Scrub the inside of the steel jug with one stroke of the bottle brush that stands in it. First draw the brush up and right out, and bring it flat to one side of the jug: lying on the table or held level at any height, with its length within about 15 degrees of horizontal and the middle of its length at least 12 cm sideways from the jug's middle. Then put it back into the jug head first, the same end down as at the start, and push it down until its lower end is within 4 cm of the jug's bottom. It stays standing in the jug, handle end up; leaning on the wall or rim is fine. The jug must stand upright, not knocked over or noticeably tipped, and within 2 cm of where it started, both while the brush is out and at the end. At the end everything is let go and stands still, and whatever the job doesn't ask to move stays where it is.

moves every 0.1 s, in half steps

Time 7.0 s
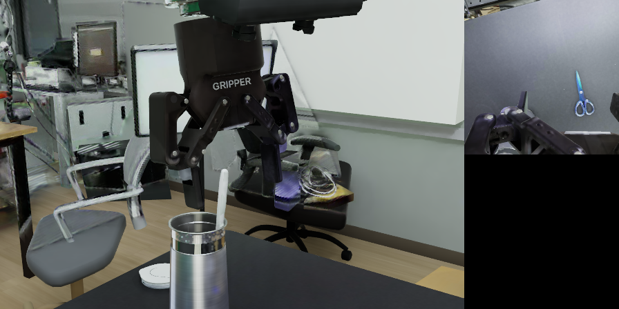C514 R501545368513599494422506437090e583456295

R500498517503502503500
R499494535503502506500
R501490559504504510492
R502490571506504511492
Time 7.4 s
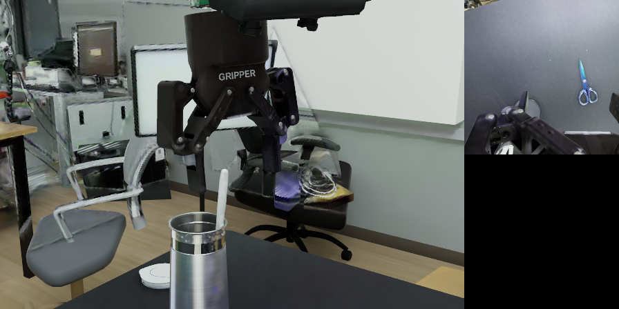C514 R501543377507600496420504440085e582455296

R500494561506502508493
R500496558506504508495
R499492565507504510494
R503494561506504508495
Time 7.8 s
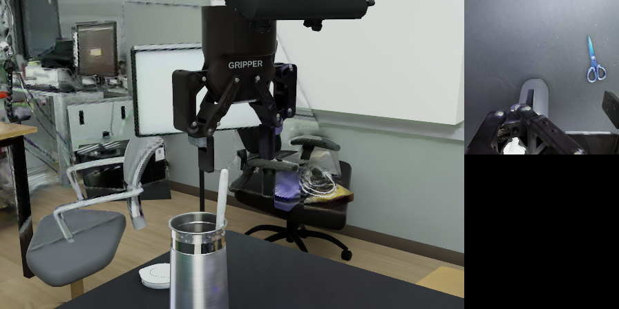C514 R501542390500600501419501442077e580455299

R500496558506504508494
R494496564506504511495
R500496561504502510500
R501498559504502510495
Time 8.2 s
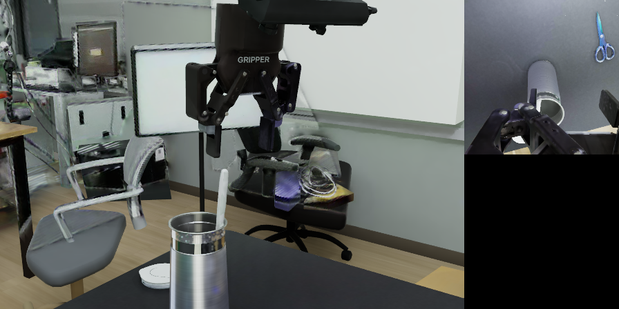C514 R501541402493600505417497444071e577454303

R496496562507504510494
R500498558504504510500
R500500555504504510495
R497498552504504510495
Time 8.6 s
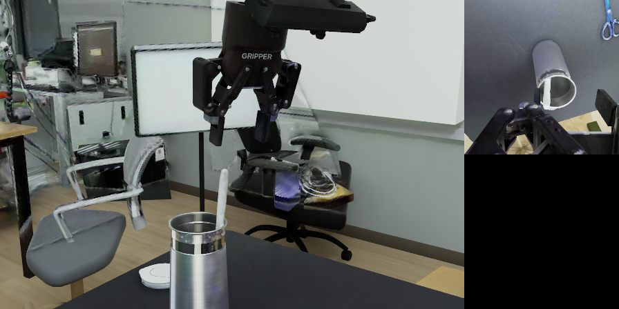C514 R501540414487599510416494447062e575454307

R500500547504502507500
R499502538503502506500
R496500530503502506500
R499500524
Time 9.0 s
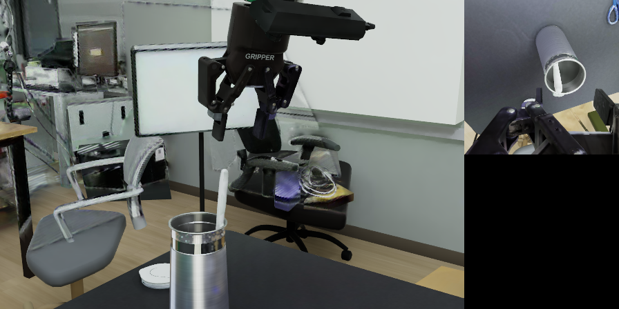C514 R501541421483598512415492448060e573454310

R499500521502500504500
R499500518
R500500517503502503500
R500500517
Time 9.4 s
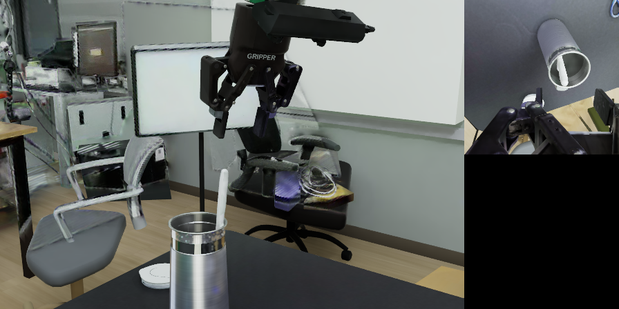C514 R501541424481597513415491448060e572454312

R498500517502502504500
R500500514
R500500508
hold
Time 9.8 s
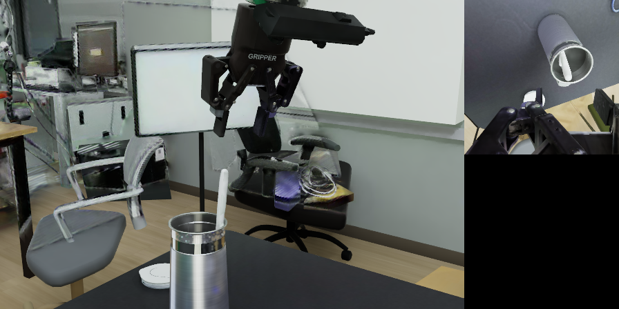C514 R501541427480597514415490449060e571455313

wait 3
R493522502501498501495
R487546502503498500495
R482568502504500501492
R479568502506500503500
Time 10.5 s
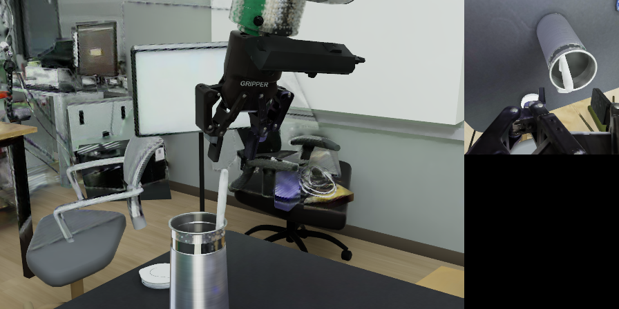C514 R498551427479597516415490448053e568455315

R486544500504498504500
R487542502503498503486
R486548503503500503486
R486550506501500501485
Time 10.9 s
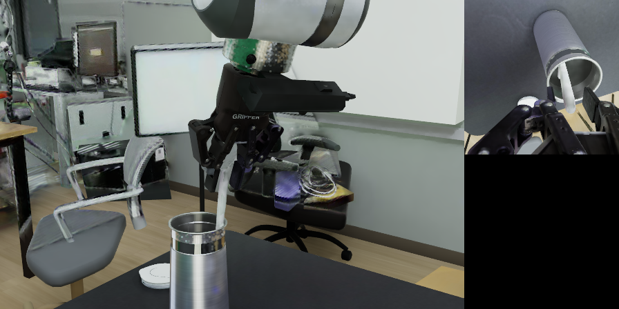C514 R495561428478596518416490447037e565455318

R492536506
R496510504
R499504501
R499504501500500500466
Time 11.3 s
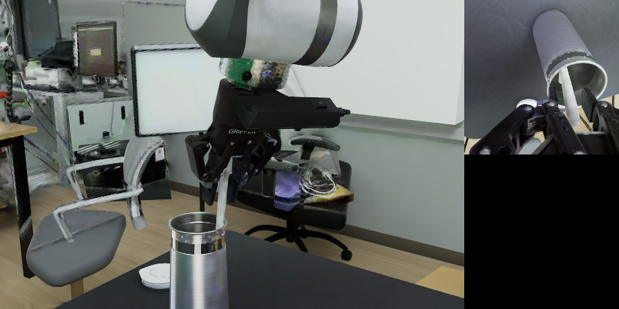C514 R495564428478596517416490447032e563456321

R499502501500500500466
R500500500501500501469
R500500500501500501480
R501500499500500500488
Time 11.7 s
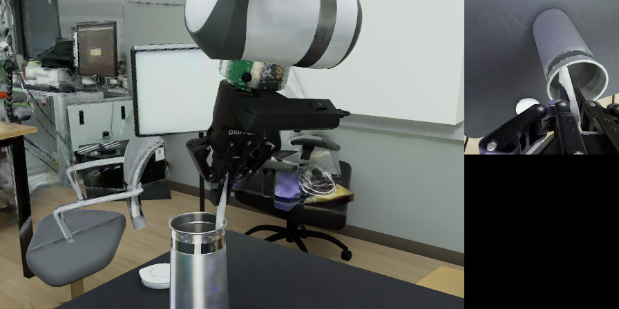C514 R494564429477596518416490447012e563456321

R501500499500500500488
R503486500500500500488
R504474501
R507446504
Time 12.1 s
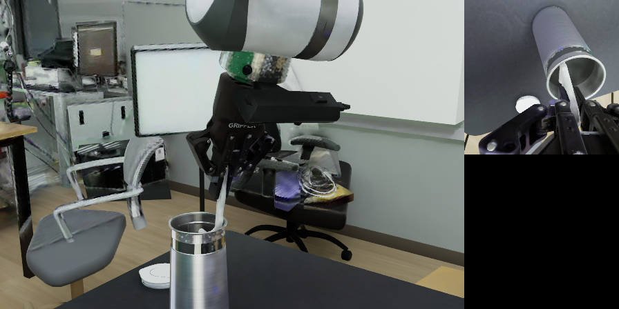C514 R494561429477596518416489447012e564456320

R513430507
R513410507
R513400507
R506392503
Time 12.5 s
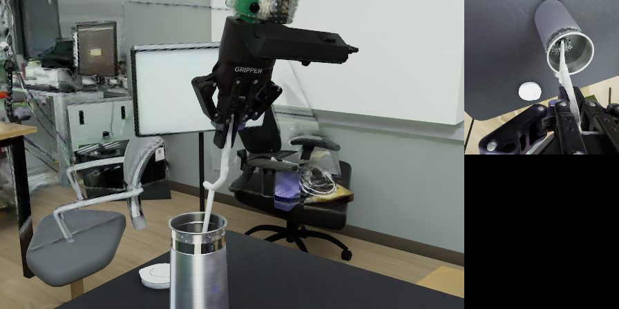C514 R496544431476595518416489447012e568455316

R503390500
R503390497
R503390497
R504396498
